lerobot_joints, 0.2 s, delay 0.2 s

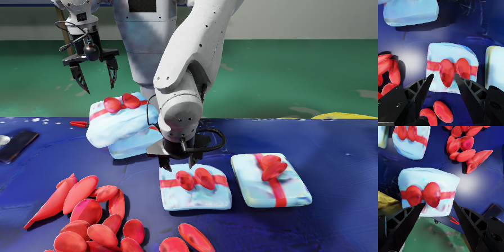R joints -112 64 116 -134 167 35 -22, 279 -111 233, 7 8 -99, 44 -90 -4, 67. L joints 169 83 -122 -49 -36 -54 -63, 481 126 114, -26 -2 -97, -23 97 5, 52. Camera 968 153 597, -81 0 -59, -1 100 0
{"right_j1.pos": -111.6, "right_j2.pos": 64.1, "right_j3.pos": 116.4, "right_j4.pos": -134.1, "right_j5.pos": 167.1, "right_j6.pos": 35.0, "right_j7.pos": -22.1, "right_grip.pos": 82, "left_j1.pos": 168.7, "left_j2.pos": 82.8, "left_j3.pos": -122.4, "left_j4.pos": -49.0, "left_j5.pos": -35.8, "left_j6.pos": -54.2, "left_j7.pos": -62.8, "left_grip.pos": 63}

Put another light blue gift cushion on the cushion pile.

{"right_j1.pos": -108.1, "right_j2.pos": 58.5, "right_j3.pos": 107.4, "right_j4.pos": -131.1, "right_j5.pos": 164.8, "right_j6.pos": 38.4, "right_j7.pos": -22.8, "right_grip.pos": 91, "left_j1.pos": 171.2, "left_j2.pos": 82.0, "left_j3.pos": -121.8, "left_j4.pos": -47.9, "left_j5.pos": -32.5, "left_j6.pos": -54.5, "left_j7.pos": -59.8, "left_grip.pos": 63}
